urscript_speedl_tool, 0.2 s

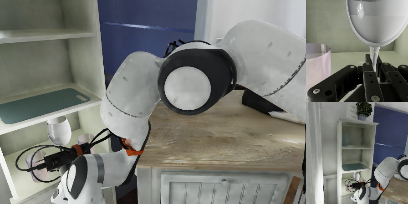R -346 488 646, -57 0 82, 82 -1 57, 10. Camera 496, 0 40 92, 100 0 0

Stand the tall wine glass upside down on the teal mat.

speedl(in_tool([0.000, 0.000, 0.000, 0.00, 0.00, 0.00]), a=5)
rq_move(255)
